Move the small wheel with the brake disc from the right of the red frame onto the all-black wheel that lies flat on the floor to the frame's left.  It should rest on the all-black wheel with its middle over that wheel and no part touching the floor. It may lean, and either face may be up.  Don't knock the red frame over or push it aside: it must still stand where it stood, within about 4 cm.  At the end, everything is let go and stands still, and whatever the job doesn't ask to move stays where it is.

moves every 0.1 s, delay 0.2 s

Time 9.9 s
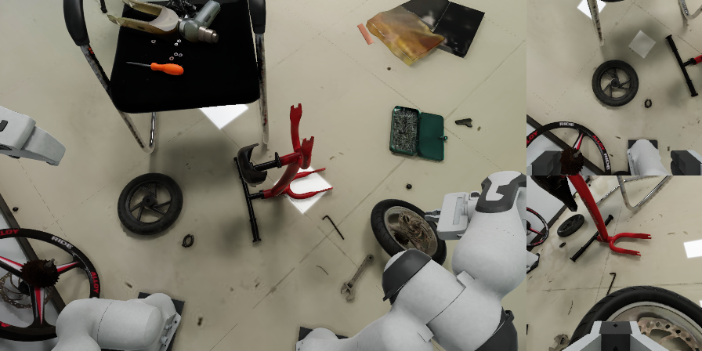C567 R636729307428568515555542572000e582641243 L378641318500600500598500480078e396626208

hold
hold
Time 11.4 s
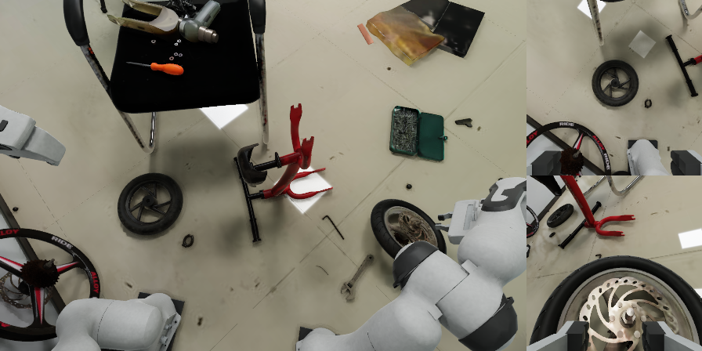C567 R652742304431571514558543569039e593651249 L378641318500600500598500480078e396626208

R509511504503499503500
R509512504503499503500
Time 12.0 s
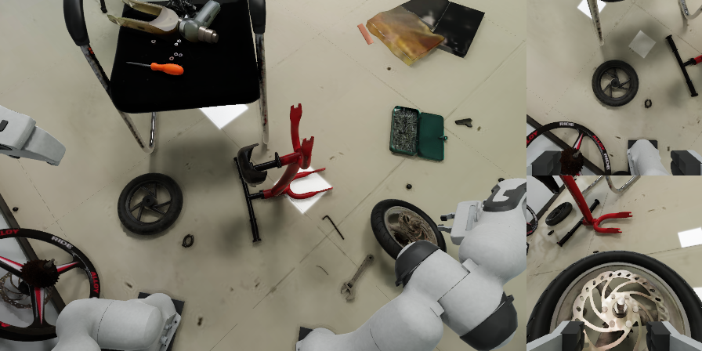C567 R655744304431571514558543569043e595654250 L378641318500600500598500480078e396626208

R500505505503499503500
R500505505503500503500
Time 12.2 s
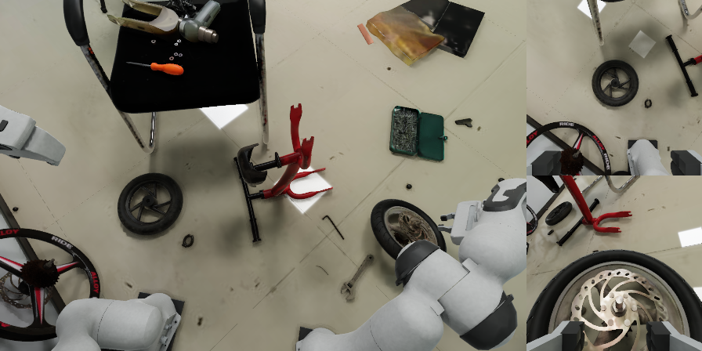C567 R655744304431571513558543569043e596654250 L378641318500600500598500480078e396626208

R501505503502500502500
R502504501
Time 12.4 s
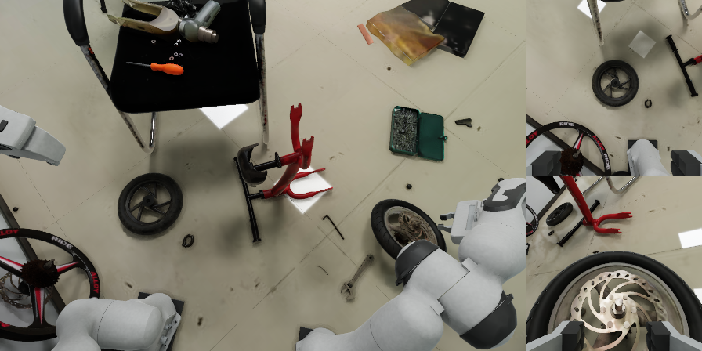C567 R655744305430570514558543570043e596655250 L378641318500600500598500480078e396626208

R502502500
hold
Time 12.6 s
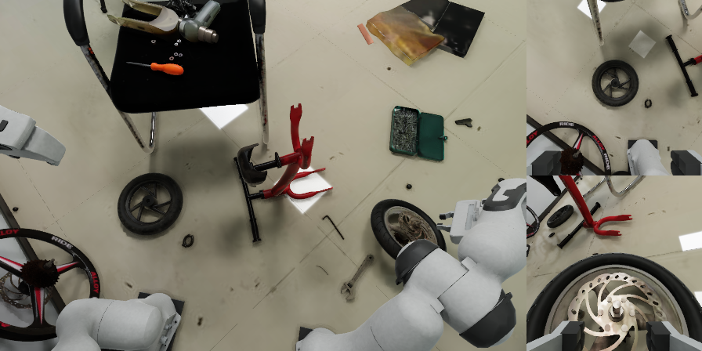C567 R655745305430569515557543570043e596656251 L378641318500600500598500480078e396626208

hold
R499498500
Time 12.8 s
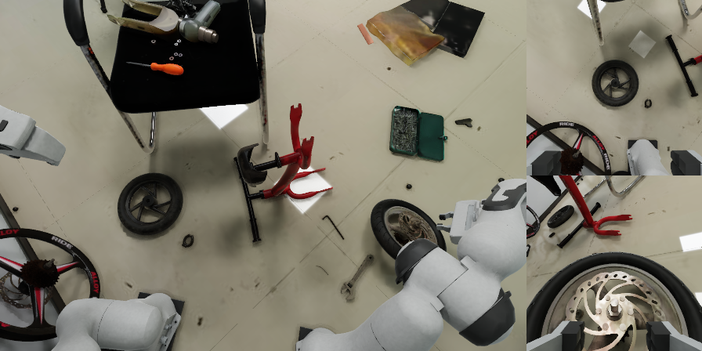C567 R655746305429569515557543570043e597657251 L378641318500600500598500480078e396626208

R498499500
R498499500
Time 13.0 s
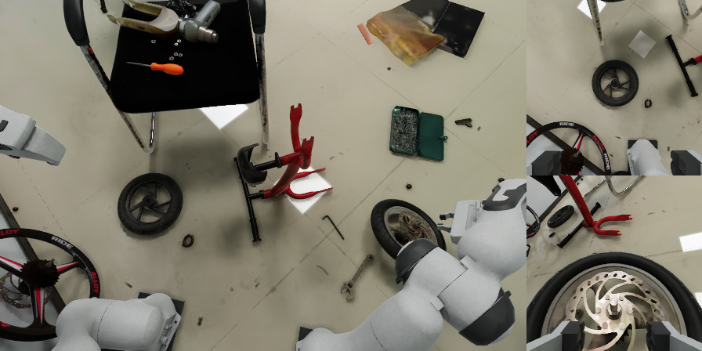C567 R656745305430569515557543570043e597657251 L378641318500600500598500480078e396626208

R498499500
R498499500
R498499500
R498499499
hold
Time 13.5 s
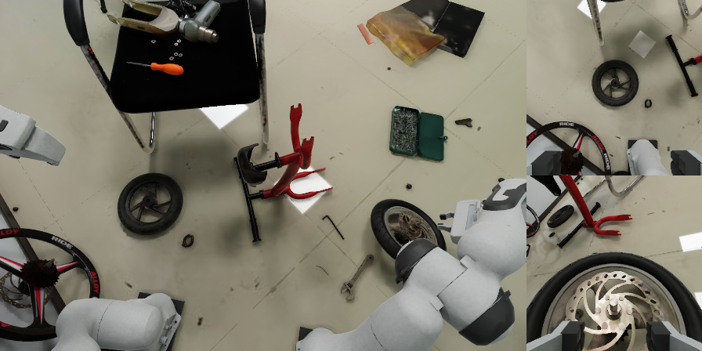C567 R656745306430569515557543570043e597657251 L378641318500600500598500480078e396626208

hold
hold
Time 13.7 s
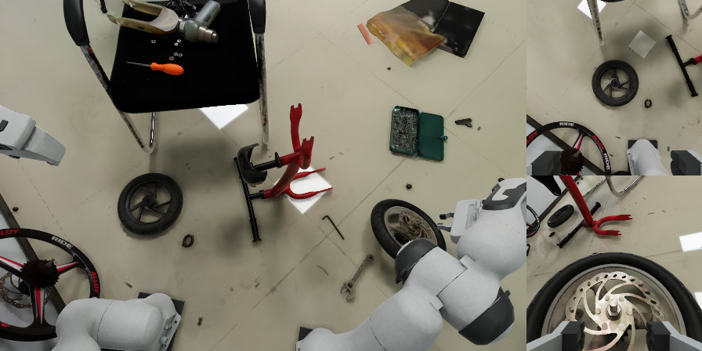C567 R656745306430570515557543570043e597657251 L378641318500600500598500480078e396626208

R489509501500500500494
R481517503501499500494
R477521504
R477522505
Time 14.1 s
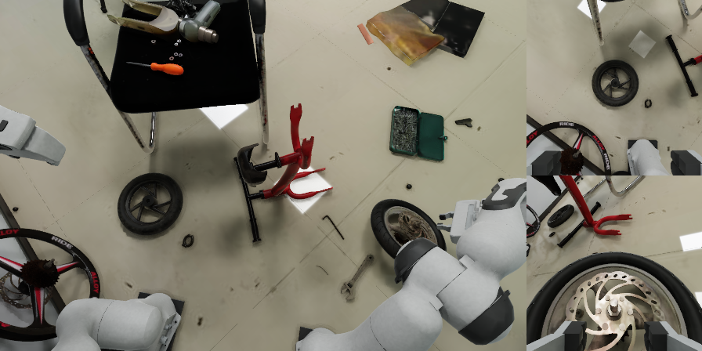C567 R654746306429569514556543570033e596657252 L378641318500600500598500480078e396626208

R480519504
R484515503
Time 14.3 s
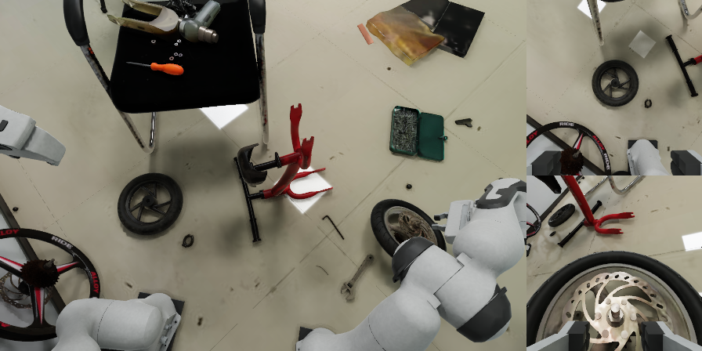C567 R651750306429569513556544571036e595657253 L378641318500600500598500480078e396626208

R488510502
R491507502502500499494
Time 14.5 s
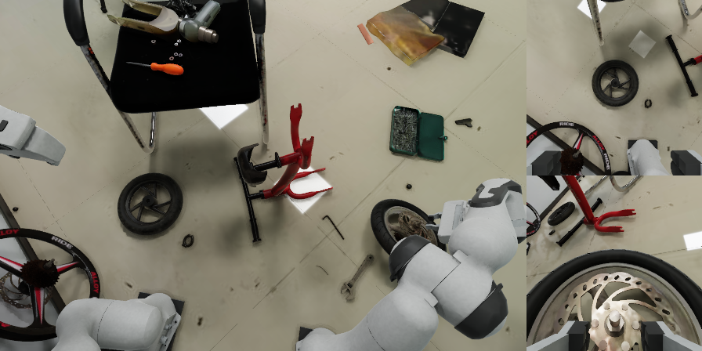C567 R648753307429569513555544571036e594657254 L378641318500600500598500480078e396626208

R491505503502500499494
R492505503
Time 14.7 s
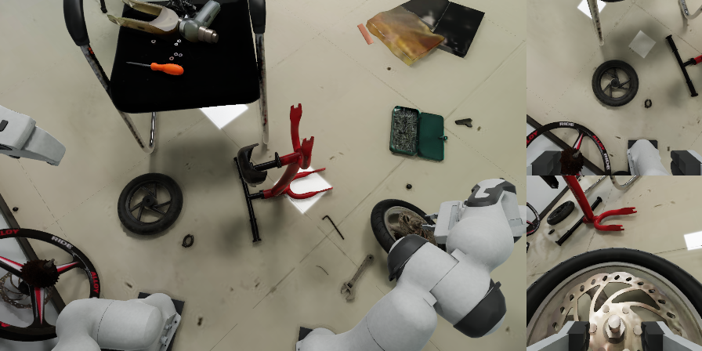C567 R647754307429569513555544571034e593657254 L378641318500600500598500480078e396626208

R493505503502500498505
R492505503503500498500
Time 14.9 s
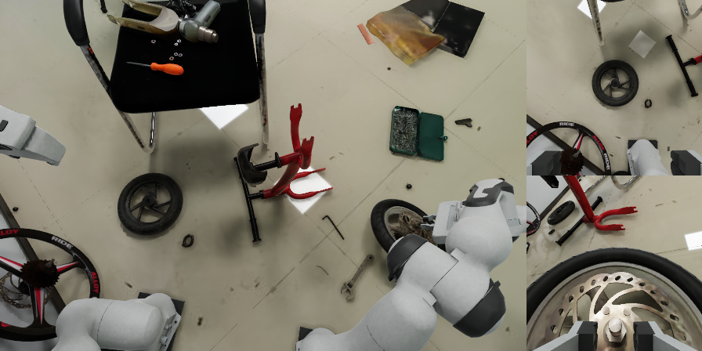C567 R646755307428569512555545571027e593657254 L378641318500600500598500480078e396626208

R492505503503500499500
R493504502503501499494
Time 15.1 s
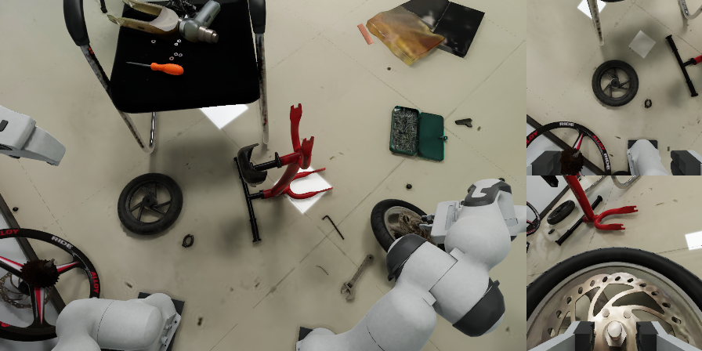C567 R645756307429569512555544571029e593657254 L378641318500600500598500480078e396626208

R495502502502501499494
R497501502
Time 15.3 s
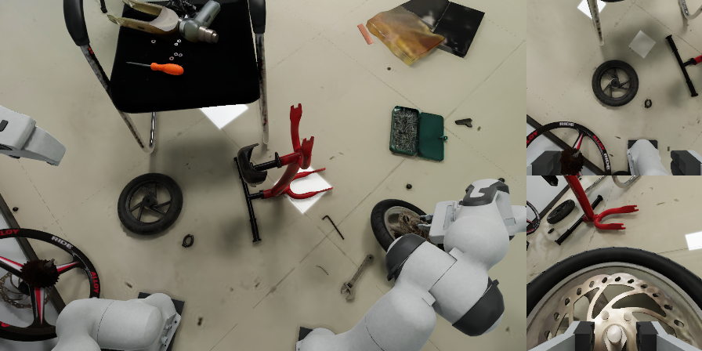C567 R644757308428569512555544571027e593657254 L378641318500600500598500480078e396626208

R498500502502500498505
R498500502
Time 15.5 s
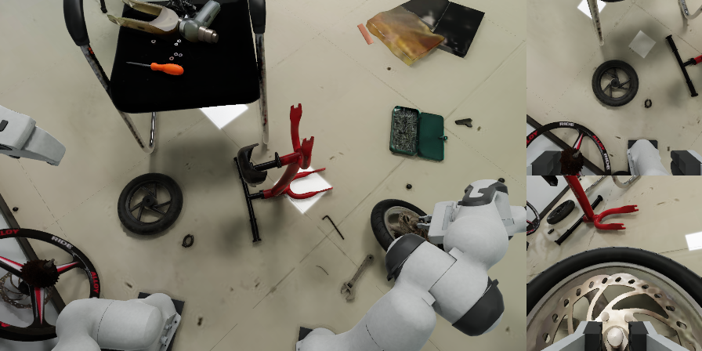C567 R644757307428569512555544571022e593657254 L378641318500600500598500480078e396626208

R498500502
R498500501
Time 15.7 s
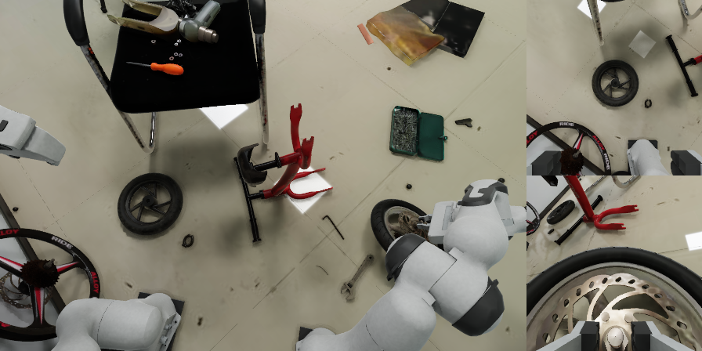C567 R644757308429569513555544571022e592656254 L378641318500600500598500480078e396626208

R498499500501500500496
hold
